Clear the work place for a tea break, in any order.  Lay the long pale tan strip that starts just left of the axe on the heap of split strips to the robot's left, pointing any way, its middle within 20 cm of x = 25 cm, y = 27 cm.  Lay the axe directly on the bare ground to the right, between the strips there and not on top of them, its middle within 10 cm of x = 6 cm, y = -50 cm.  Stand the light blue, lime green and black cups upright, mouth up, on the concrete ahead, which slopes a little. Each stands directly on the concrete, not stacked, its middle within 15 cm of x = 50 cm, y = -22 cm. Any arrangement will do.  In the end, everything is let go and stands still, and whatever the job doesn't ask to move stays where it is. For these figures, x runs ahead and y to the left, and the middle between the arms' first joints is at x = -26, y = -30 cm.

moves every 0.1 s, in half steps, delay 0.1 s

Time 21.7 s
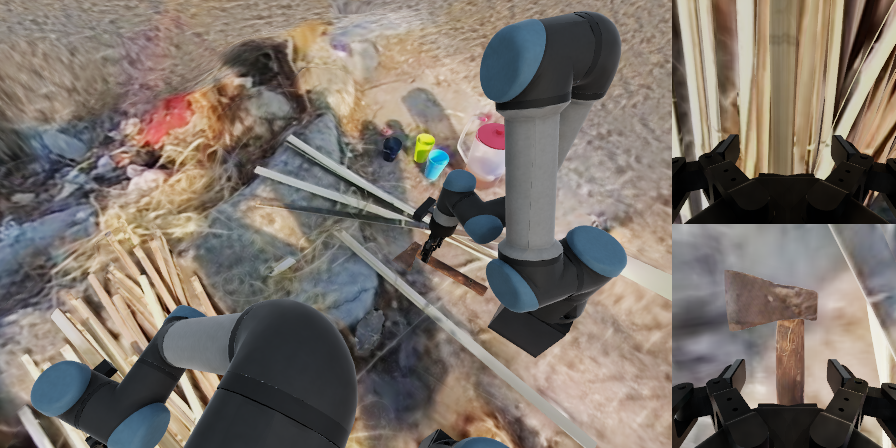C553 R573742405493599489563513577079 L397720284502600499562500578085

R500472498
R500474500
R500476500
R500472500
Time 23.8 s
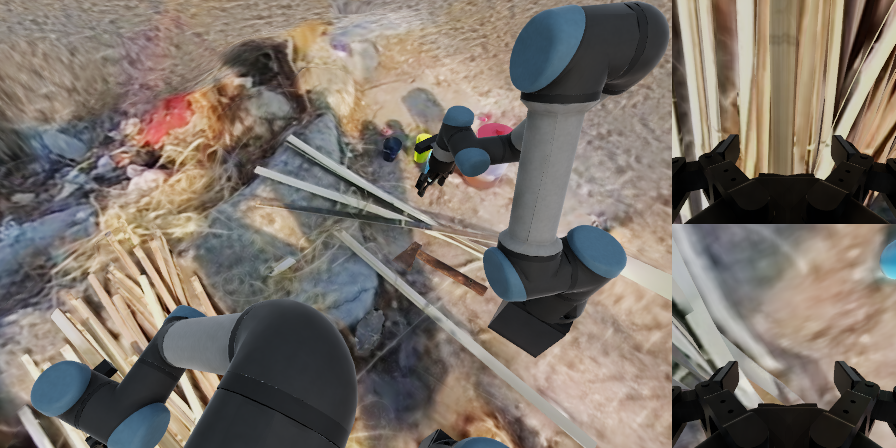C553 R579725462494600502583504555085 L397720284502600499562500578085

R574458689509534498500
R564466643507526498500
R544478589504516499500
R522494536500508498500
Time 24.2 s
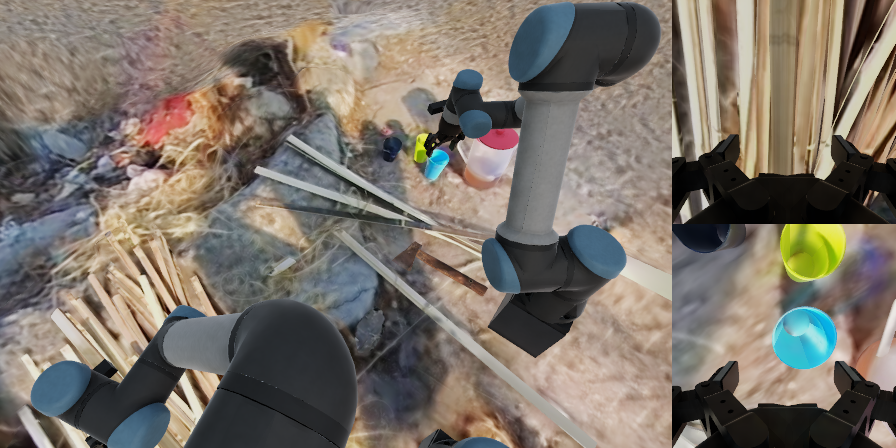C553 R591717495496600509592500538085 L397720284502600499562500578085

R506502508
R502506499
R500504500
R500506500
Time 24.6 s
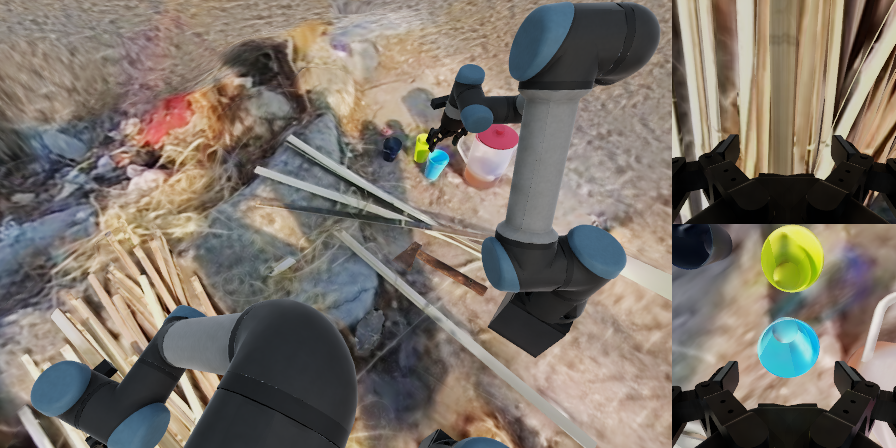C553 R592716498497600509593499536085 L397720284502600499562500578085

R500506498
hold
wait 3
R500534508501500502500
R498596518500500508500
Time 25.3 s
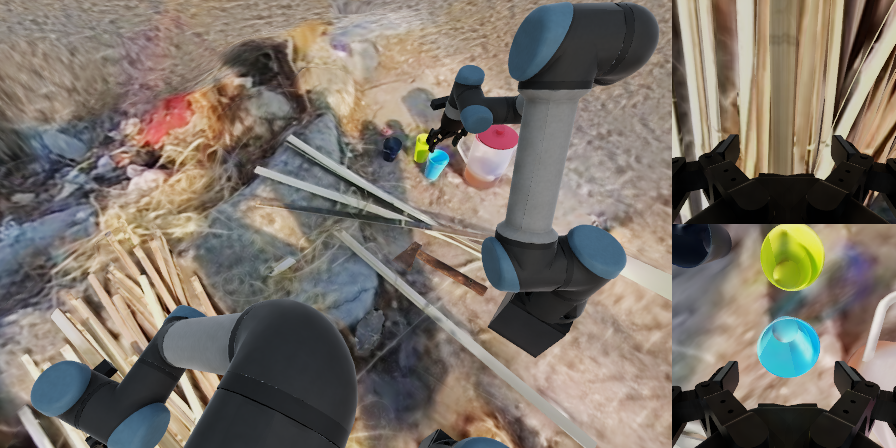C553 R592717497497600509593500536085 L397720284502600499562500578085

R497622520500500510500
R500580510499500506500
R501524504
hold
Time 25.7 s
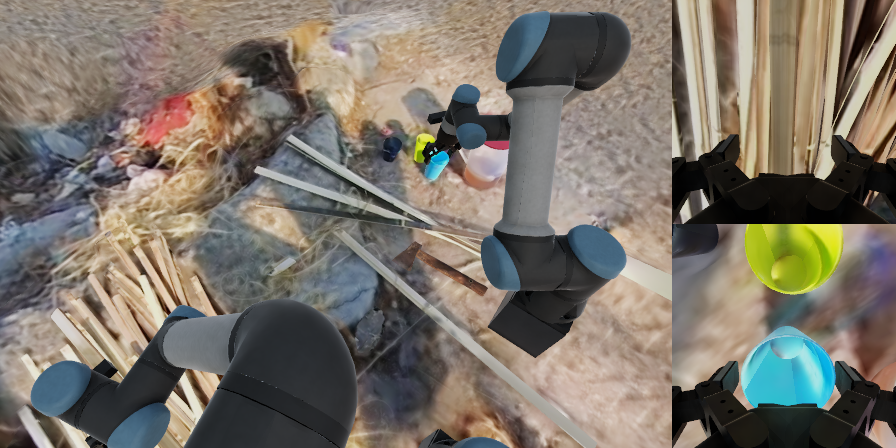C553 R592733500493599509593504536085 L397720284502600499562500578085

hold
hold
hold
R500498500500498500460
R500498500500498500460
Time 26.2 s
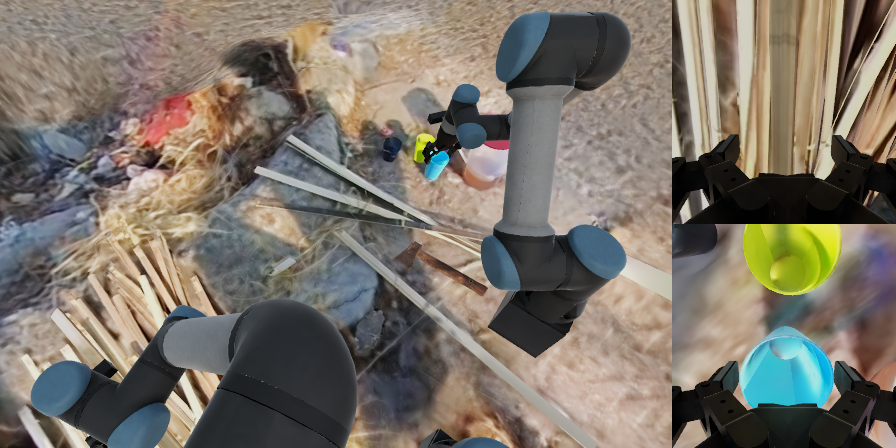C553 R592733500493599509593503536084 L397720284502600499562500578085

R500498500500500500460
R500498500500500500460
R500498500500500500460
R500498500500500500460
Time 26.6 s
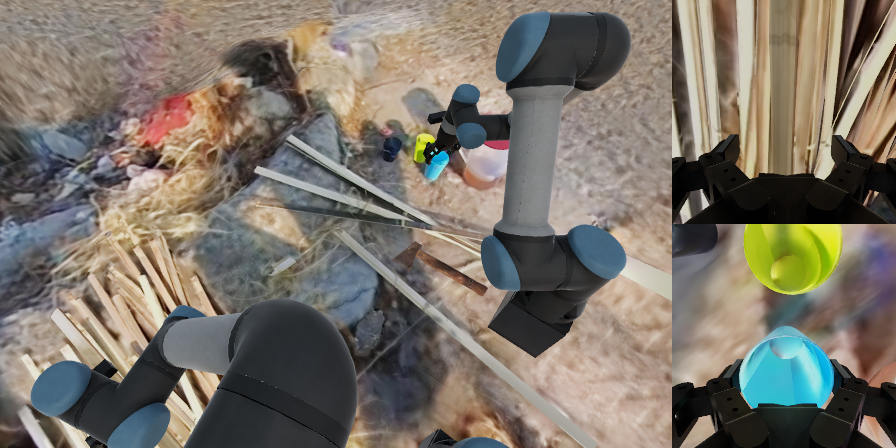C553 R592733500493599509593503536071 L397720284502600499562500578085

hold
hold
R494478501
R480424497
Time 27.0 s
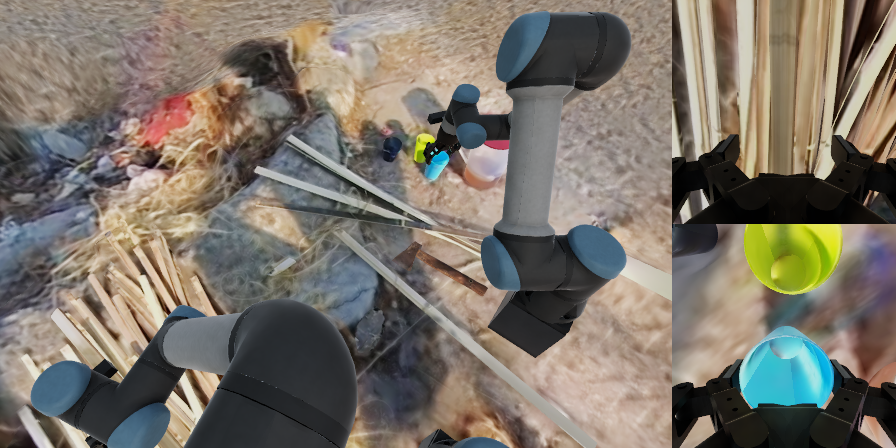C553 R592733500493599509593503536071 L397720284502600499562500578085

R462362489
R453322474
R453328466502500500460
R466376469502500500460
